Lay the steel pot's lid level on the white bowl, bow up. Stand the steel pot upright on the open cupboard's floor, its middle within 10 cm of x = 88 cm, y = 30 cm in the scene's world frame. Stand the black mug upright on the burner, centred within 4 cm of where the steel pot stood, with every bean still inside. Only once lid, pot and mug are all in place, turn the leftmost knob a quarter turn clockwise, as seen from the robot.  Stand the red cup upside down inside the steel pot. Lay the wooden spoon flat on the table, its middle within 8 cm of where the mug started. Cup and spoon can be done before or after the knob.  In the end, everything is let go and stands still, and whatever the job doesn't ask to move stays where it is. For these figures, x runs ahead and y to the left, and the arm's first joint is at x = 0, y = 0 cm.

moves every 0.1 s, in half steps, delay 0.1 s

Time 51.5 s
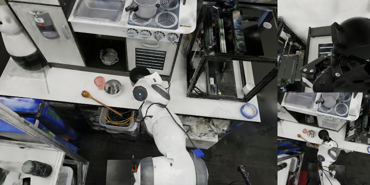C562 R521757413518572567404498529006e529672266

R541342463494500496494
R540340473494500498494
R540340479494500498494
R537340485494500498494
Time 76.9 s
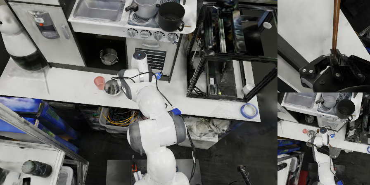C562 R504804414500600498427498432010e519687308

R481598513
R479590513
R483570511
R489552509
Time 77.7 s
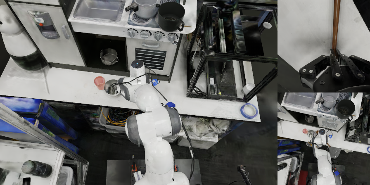C562 R501821415500600498427498431010e517693316

R498504506
R498504506
R500504504
hold
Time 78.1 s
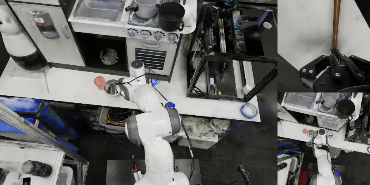C562 R500821416499600500427499432010e516693316

R504504498
R506504498
R506504496
R506504496
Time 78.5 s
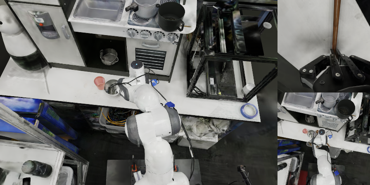C562 R500821416500600500426500433010e516693316

R502502498
R500500498
R500500498498500498522
R500500498498498498522
R500500498498498498522
R502498500498498498513
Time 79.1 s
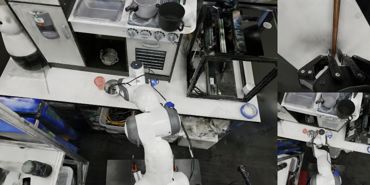C562 R499822416500600500426500433029e516693316

R504496500
R504494502
R506476502500496496500
R506460502500494494500
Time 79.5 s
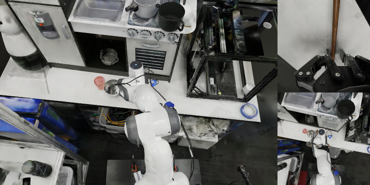C562 R499822416500600500426500432032e516693316

R504420500503488490500
R502384496501482486500
R485360491504466474500
R469350490505452464500
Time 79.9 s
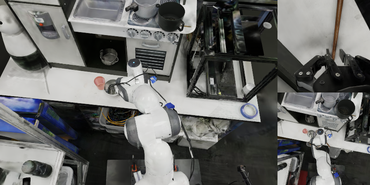C562 R499811417507600503433507426032e515690312

R447374488507440456500
R433404487507436452500
R428438491508434450500
R428460495508434448500
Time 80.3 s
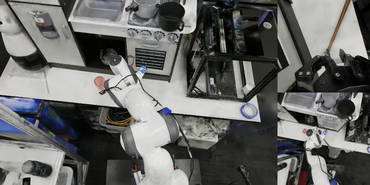C562 R489794417526595515463525411032e511685304

R428474499508434448500
R428478501508434448500
R426482501508434448500
R424486500506434446500
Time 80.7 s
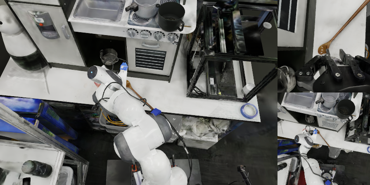C562 R476791417541584534503536407032e505686301

R424486500506434446500
R424486502506434446500
R424484502508434446500
R424484502508434444500
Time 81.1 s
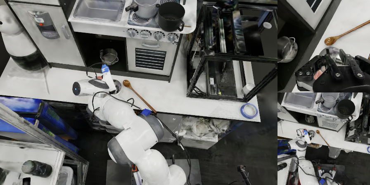C562 R462789418546570555544536418032e499687300

R424486502508434444500
R422488502508434444500
R417500504510434445515
R413512506510434447515
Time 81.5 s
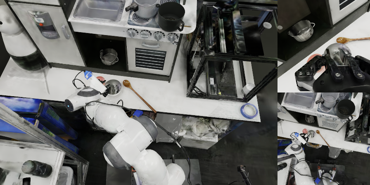C562 R447787418538552577581522445039e493689299

R415536508510440451538
R415554512507444454528
R433560513505458464540
R447556516502468472533
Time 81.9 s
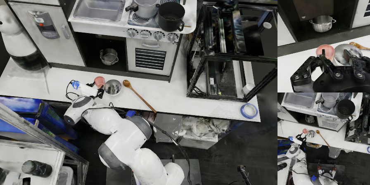C562 R436794418527541587594507468064e489692300

R465532517501480482524
R479512518501488490514
R487498517500494494500
R491494515
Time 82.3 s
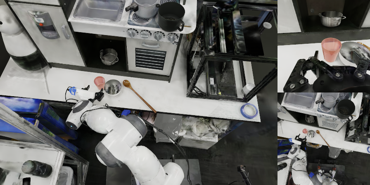C562 R433799418523539589597501475087e486695302

R493494514
R495496514
R495498512
R497500508
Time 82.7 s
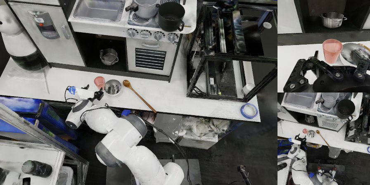C562 R432798420522539590597500476087e486696303

R498502504
hold
hold
hold
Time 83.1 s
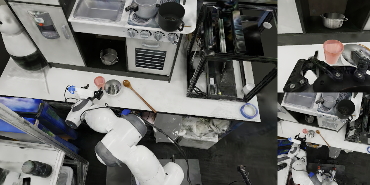C562 R432798420522539590597499476087e486696303

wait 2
R505508510
R507516521502500500500
R512526535506500500500
R513536545508500499500
R512536549508502501500
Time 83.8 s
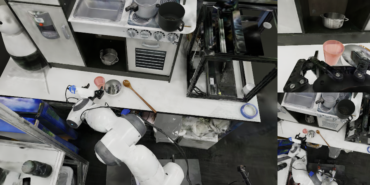C562 R433800423522537590597498477087e485698305

R510534549506502502500
R507524543506502504500
R505514538504502504500
R506510534504502506500
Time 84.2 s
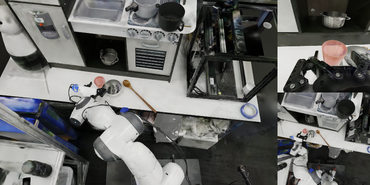C562 R435804430523535591597497476087e483703308

R506506532502500506500
R506506531
R508506531
R504506522
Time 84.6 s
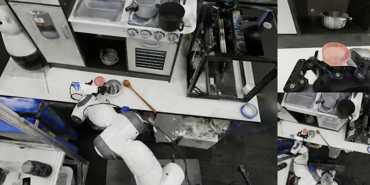C562 R436805434523535591597498476087e483705310

R501506514
R499504508
R498502504
R500502502502500504460
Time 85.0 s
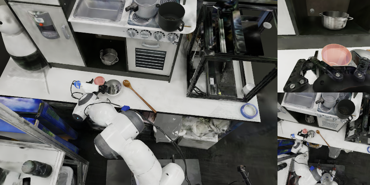C562 R436805435523535591597498477087e483705311

R500500502502502502460
R502502500502502502460
R500502500502502502460
R502502500500502502460
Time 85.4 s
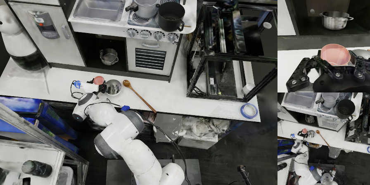C562 R436805436522534591597500476074e483706312

R502502498500500500460
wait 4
R494492498
R486482495
R471478492
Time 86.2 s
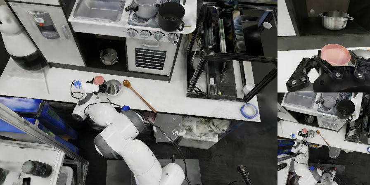C562 R436805436522534591597500477074e483706312

R459474491
R453478491
R453484491
R463496491500506496490
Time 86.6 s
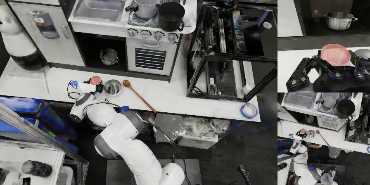C562 R429803434519535592598502479074e482706311

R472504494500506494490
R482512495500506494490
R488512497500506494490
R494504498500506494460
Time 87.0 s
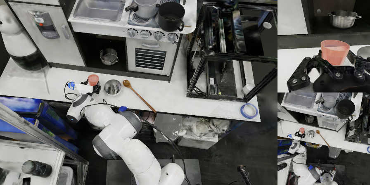C562 R426806434520535592598502478062e480708312

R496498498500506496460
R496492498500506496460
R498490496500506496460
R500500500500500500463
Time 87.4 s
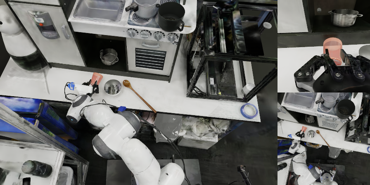C562 R425807434520535592598502478026e480709312

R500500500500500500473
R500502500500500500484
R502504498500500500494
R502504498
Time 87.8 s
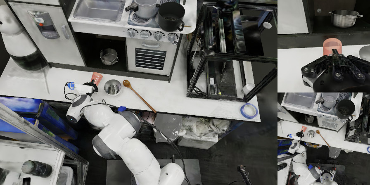C562 R425806434520534592598502478000e480709312

R500504498
R502500498494500500540
R502496498490502501540
R500490496480504505540
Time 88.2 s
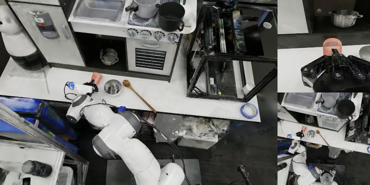C562 R425806434520535592597502478012e480709312

R500484496469504506540
R498482498459504509540
R498480498453506511540
R496478498451506510540
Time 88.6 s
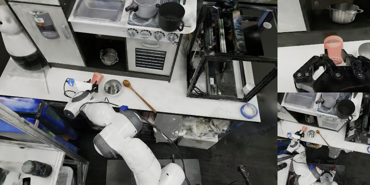C562 R426806434523552582596502472055e483708314

R492482497449504512531
R488486497453502511522
R486488497457502511512
R488490497467500510500
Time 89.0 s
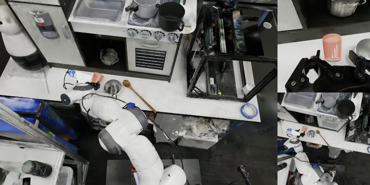C562 R426805434523570567595501467082e488707317

R488492497473500506500
R492496497484500503500
R492498497488498499500
R494498498492498499500
